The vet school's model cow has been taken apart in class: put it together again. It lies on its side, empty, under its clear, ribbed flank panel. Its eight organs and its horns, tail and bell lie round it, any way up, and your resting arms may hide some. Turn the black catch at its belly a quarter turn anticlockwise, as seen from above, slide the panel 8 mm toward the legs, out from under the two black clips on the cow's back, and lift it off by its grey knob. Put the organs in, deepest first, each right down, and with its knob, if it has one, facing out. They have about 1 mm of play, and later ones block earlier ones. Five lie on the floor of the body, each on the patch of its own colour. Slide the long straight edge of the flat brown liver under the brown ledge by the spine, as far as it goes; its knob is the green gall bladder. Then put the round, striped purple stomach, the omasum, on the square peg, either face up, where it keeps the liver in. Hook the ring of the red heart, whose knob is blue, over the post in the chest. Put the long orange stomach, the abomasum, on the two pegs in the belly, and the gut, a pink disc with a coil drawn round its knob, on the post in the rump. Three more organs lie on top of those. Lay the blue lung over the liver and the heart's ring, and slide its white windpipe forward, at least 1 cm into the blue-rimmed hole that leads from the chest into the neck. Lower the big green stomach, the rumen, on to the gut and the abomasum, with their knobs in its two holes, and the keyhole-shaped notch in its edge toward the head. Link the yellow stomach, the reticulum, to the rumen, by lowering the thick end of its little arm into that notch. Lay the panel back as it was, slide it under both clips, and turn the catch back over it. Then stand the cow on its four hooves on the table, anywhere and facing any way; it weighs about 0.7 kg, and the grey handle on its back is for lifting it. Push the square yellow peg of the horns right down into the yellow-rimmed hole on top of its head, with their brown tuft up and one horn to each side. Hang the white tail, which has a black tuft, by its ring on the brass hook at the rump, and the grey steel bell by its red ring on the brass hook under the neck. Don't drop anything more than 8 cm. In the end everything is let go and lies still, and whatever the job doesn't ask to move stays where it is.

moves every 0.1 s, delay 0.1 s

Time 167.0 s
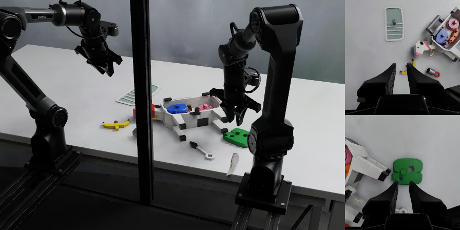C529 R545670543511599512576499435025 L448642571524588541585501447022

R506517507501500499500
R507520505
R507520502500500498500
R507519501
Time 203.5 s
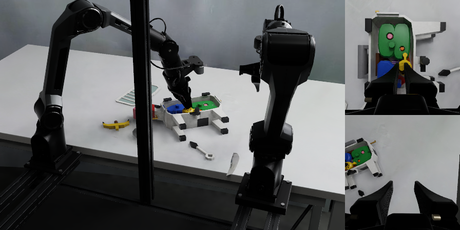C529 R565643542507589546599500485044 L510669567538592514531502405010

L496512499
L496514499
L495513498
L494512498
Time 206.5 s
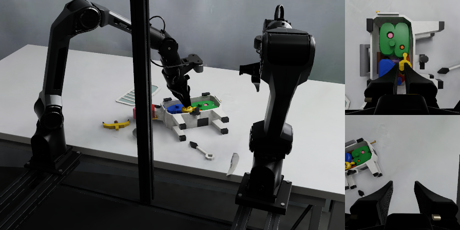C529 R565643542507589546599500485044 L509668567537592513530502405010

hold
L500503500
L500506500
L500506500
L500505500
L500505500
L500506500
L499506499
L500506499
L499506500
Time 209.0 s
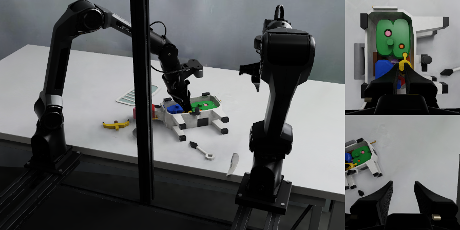C529 R565643542507589546599500485044 L509672566537592513530502405010

L500501501
hold
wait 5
L499501500500500500514
L499501500500500500506
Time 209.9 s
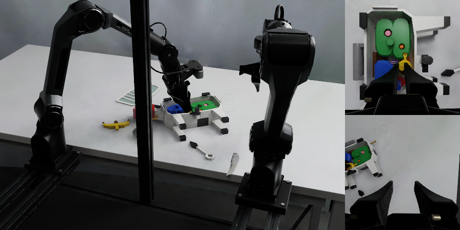C529 R565643542507589546599500485044 L509673566537592513530501405012

hold
hold
L501498500
L501498500
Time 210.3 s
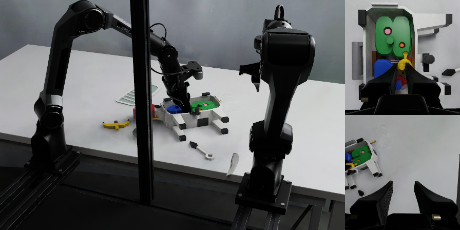C529 R565643542507589546599500485044 L509674566537592513530502405016

L501498500
L501485500
L500472500
L495467512499495501518
L489467525499491502518
L489477523499492502508
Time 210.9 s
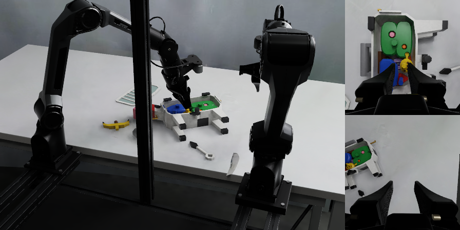C529 R565643542507589546599500485044 L508668569536592514533502405029

L485489525498490502500
L483497529497489502500
L482500532497487502500
L479503533497486503500
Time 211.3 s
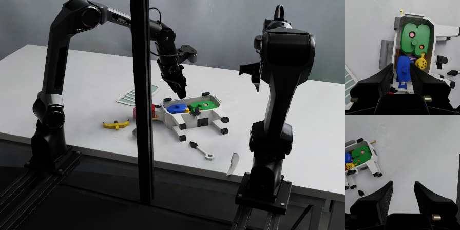C529 R565643542507589546599500485044 L503664579532593517543502410033

L477505532496486503500
L477505531496487503500
L475504531497486503500
L474505530496486503500
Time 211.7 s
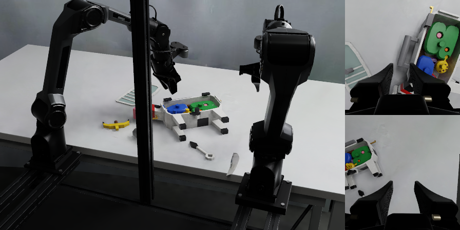C529 R565643542507589546599500485044 L495666590526595519556501417033

L474504529496486503500
L472505528496486503500
L471505527496486503500
L471505526497487503500
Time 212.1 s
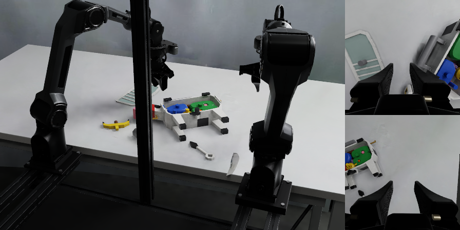C529 R565643542507589546599500485044 L486668601520596520569501428033

L469504525497487503500
L470504523497487503500
L473503520497488503500
L478502515497491502500
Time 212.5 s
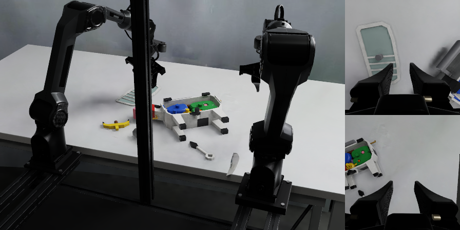C529 R565643542507589546599500485044 L476670609514597519579500439033

L482501511497493502500
L485501509498494502500
L487501507498495501500
L489500506498496501500
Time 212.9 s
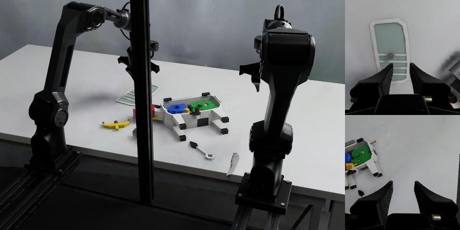C529 R565643542507589546599500485044 L470672613511598519584501446033

L490500505499496501500
L492499504499497501500
L493500504499497501500
L492500504498497501500
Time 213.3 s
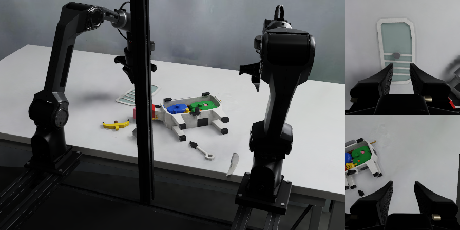C529 R565643542507589546599500485044 L467672615510598519586501449033

L493500504498497501500
L495499502
L498498500
L500498499
